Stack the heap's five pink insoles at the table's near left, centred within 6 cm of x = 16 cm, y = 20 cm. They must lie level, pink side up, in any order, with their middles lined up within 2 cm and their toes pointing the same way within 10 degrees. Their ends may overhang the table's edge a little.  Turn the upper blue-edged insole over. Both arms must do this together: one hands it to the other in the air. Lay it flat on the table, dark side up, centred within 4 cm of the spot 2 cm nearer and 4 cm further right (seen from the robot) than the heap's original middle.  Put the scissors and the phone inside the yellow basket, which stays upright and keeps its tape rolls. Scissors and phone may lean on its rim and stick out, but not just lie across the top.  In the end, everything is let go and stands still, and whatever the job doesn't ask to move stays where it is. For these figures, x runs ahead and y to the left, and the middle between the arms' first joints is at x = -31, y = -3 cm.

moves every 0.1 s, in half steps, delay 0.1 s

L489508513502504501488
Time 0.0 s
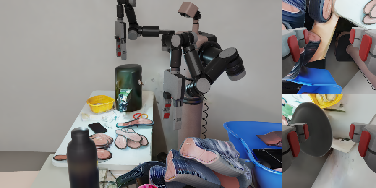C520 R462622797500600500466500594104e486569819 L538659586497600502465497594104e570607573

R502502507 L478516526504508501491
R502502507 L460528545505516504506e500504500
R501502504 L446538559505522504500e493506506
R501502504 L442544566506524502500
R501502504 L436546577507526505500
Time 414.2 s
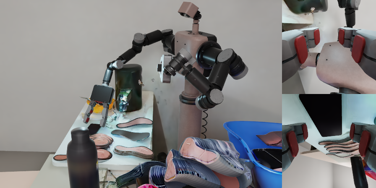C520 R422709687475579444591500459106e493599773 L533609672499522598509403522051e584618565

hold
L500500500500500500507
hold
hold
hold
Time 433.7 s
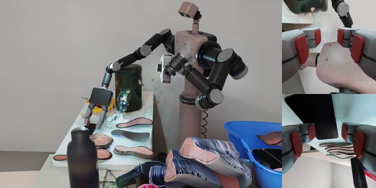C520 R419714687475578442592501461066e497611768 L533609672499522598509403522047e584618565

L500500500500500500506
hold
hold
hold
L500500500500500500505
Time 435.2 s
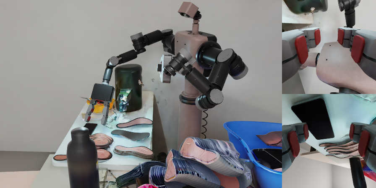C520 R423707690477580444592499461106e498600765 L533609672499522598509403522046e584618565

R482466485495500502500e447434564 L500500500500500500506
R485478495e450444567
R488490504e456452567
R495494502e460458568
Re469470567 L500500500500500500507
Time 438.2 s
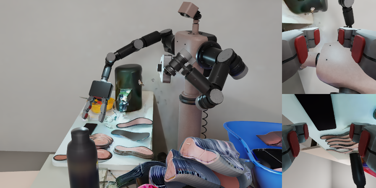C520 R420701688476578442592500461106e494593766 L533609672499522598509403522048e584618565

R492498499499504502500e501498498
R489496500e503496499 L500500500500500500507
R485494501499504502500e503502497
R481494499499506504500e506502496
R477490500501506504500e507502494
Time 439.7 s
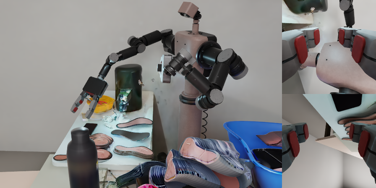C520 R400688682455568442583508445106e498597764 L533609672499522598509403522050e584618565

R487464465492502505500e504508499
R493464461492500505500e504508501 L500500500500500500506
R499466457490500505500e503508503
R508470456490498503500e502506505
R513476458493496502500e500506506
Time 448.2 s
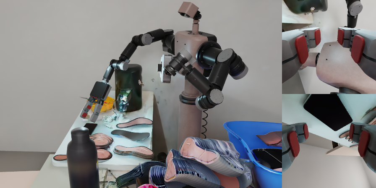C520 R411703693460578452564487425106e495586767 L533609672499522598509403522045e584618565

L500500500500500500507
hold
hold
hold
L500500500500500500506
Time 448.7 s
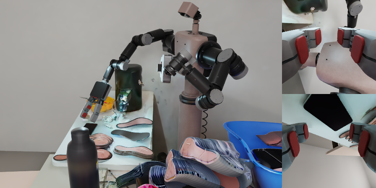C520 R411703693460578452564487425106e495587767 L533609672499522598509403522053e584618565

hold
R494520500498502499500
R489538500495502502500
R493544502 L500500500500500500507
R499542504
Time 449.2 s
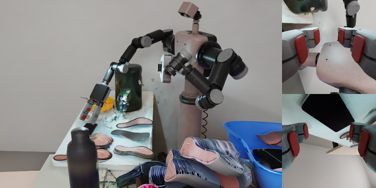C520 R410709692459577451564485424106e494592767 L533609672499522598509403522051e584618565

R499528502
R504518501 L500500500500500500505
R509510499503500499500 L500500500500500500505
R516504497504498495500
R520502497506494496500
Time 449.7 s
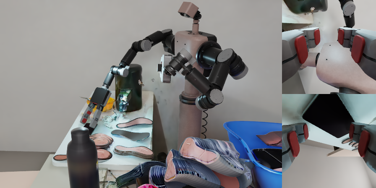C520 R412713692461578452565486425106e494596767 L533609672499522598509403522046e584618565

R520500499505494498500 L500500500500500500506
R522500499505492498500
R521500501504492495500
R519500501503492497500
R519500501505492498500 L500500500500500500507
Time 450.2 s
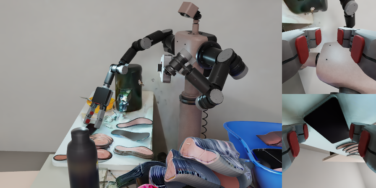C520 R417714692467582453569487429106e495595767 L533609672499522598509403522053e584618565

R519498501505492498500
R518500498503492497500
R520500499505492498500
R520500499505492498500 L500500500500500500505
R522500499503492497500
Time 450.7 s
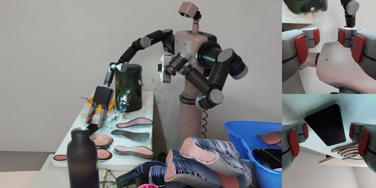C520 R423714693473585455574489434106e495594767 L533609672499522598509403522052e584618565

R522500499503492497500
R521500501505492498500
R522502499505492498500 L500500500500500500506
R511486498
R500470500
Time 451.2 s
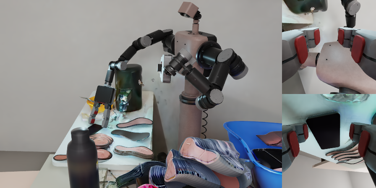C520 R428713693477587456578490439106e495593768 L533609672499522598509403522046e584618565

R488472491495488509500
R483480481491478518500e485492531 L500500500500500500506
R482486480491474520500
R484488475489472519500
R487506483492486510500
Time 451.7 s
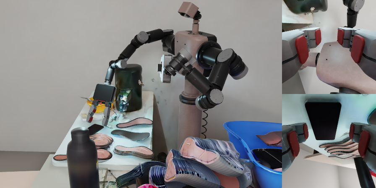C520 R424707688475580445590499456106e492591772 L533609672499522598509403522050e584618565

R494518487497496503500 L500500500501500498505
R498514493
R503504499
L500500500500500500506
hold
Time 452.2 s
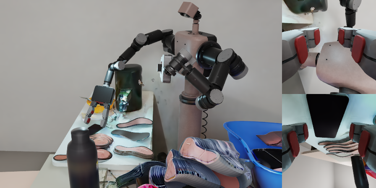C520 R423710686475579444591499458106e492596773 L533609672499522598509403522053e584618565

hold
hold
L500500500500500500507
hold
hold
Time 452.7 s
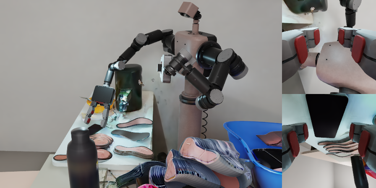C520 R423710686475579444591499458106e492596773 L533609672499522598509403522048e584618565

hold
L500500500500500500505
hold
hold
hold
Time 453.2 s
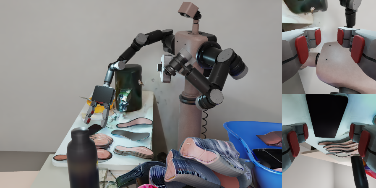C520 R423710686475579444591499458106e492596773 L533609672499522598509403522047e584618565

L500500500500500500506
hold
hold
hold
L500500500500500500505
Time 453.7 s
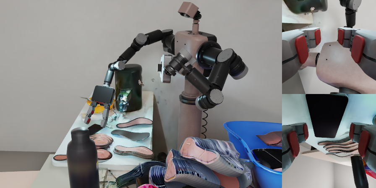C520 R423710686475579444591499458106e492596773 L533609672499522598509403522053e584618565

hold
hold
L500500500500500500506
L500500500500500500505
hold
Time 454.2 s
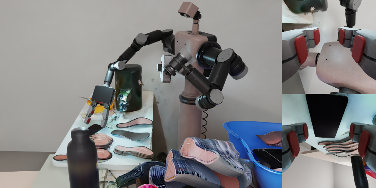C520 R423710686475579444591499458106e492596773 L533609672499522598509403522051e584618565

hold
L500500500500500500508
hold
hold
hold
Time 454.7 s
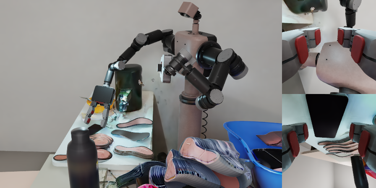C520 R423710686475579444591499458106e492596773 L533609672499522598509403522047e584618565

L500500500500500500506
hold
hold
hold
L500500500500500500505
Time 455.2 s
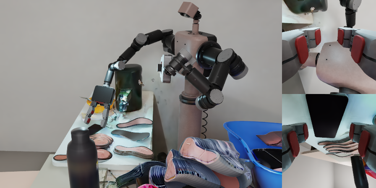C520 R423710686475579444591499458106e492596773 L533609672499522598509403522053e584618565

hold
hold
L500500500500500500505
L500500500500500500505
hold
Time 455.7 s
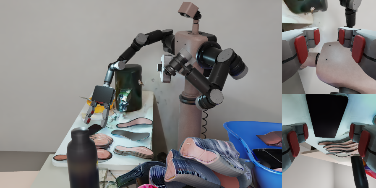C520 R423710686475579444591499458106e492596773 L533609672499522598509403522050e584618565

hold
L500500500500500500505
L500500500500500500506
hold
hold
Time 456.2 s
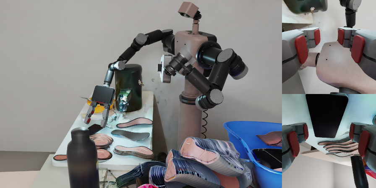C520 R423710686475579444591499458106e492596773 L533609672499522598509403522047e584618565

L500500500500500500506
hold
hold
hold
L500500500500500500508
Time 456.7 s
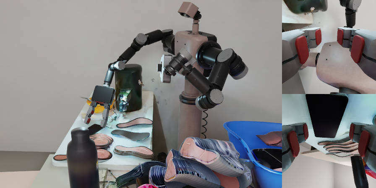C520 R423710686475579444591499458106e492596773 L533609672499522598509403522053e584618565

hold
hold
hold
L500500500500500500506
hold
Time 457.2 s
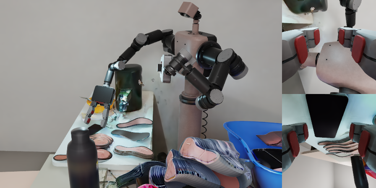C520 R423710686475579444591499458106e492596773 L533609672499522598509403522052e584618565

hold
hold
L500500500500500500505
R489506496496506501500
R480512491493514502500
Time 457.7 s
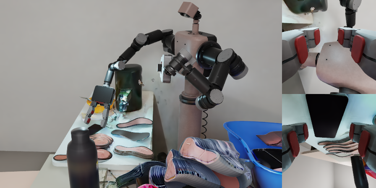C520 R422710686473578443590499457106e492597773 L533609672499522598509403522046e584618565

R488520493496510501500 L500500500500500500505
R496524494497504501500
R499520497
R502514501
R502508501500500500460 L500500500500500500507
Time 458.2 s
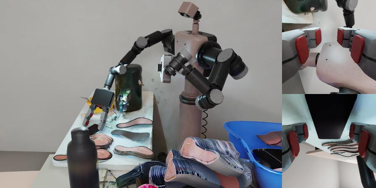C520 R419714685469576443587498451106e494602771 L533609672499522598509403522052e584618565

R500502500501500498460
hold
R501500498500500500508
R500500500500500500505 L500500500500500500506
hold
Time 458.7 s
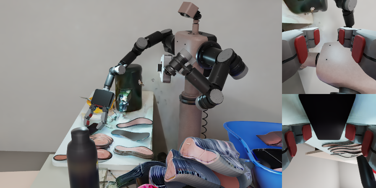C520 R420715685470576443587498451068e494603771 L533609672499522598509403522052e584618565

hold
hold
L500500500500500500505
hold
hold
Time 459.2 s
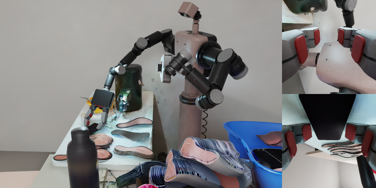C520 R420715685470576443587498451068e494603771 L533609672499522598509403522046e584618565

hold
L500500500500500500506
hold
hold
hold
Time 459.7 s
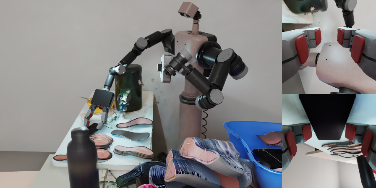C520 R420715685470576443587498451068e494603771 L533609672499522598509403522049e584618565

L500500500500500500505
hold
hold
L500500500500500500505
hold
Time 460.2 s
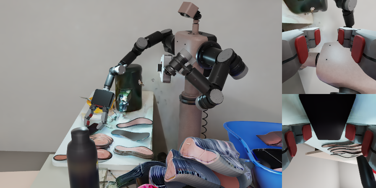C520 R420715685470576443587498451068e494603771 L533609672499522598509403522053e584618565

hold
hold
L500500500500500500506
hold
hold
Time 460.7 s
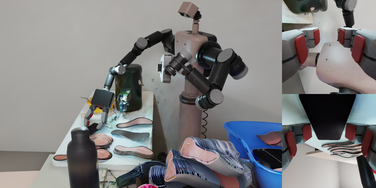C520 R420715685470576443587498451068e494603771 L533609672499522598509403522050e584618565

hold
L500500500500500500506
hold
hold
hold
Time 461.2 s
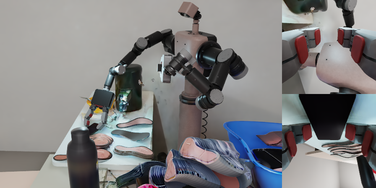C520 R420715685470576443587498451068e494603771 L533609672499522598509403522045e584618565

L500500500500500500507
hold
hold
hold
L500500500500500500506
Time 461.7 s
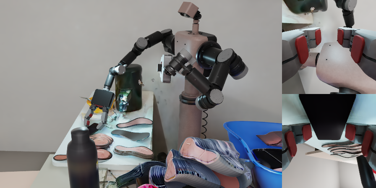C520 R420715685470576443587498451068e494603771 L533609672499522598509403522050e584618565

hold
hold
hold
L500500500500500500505
hold
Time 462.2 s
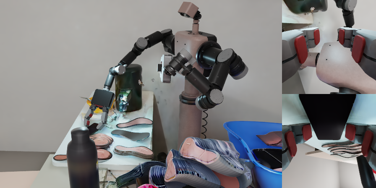C520 R420715685470576443587498451068e494603771 L533609672499522598509403522051e584618565

hold
L500500500500500500505
L500500500500500500505
hold
hold
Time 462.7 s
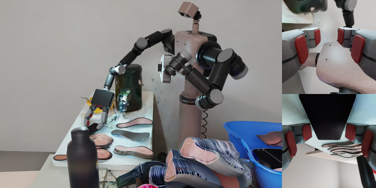C520 R420715685470576443587498451068e494603771 L533609672499522598509403522045e584618565

L500500500500500500508
hold
R501484503
R504466506
R506464507 L500500500500500500506
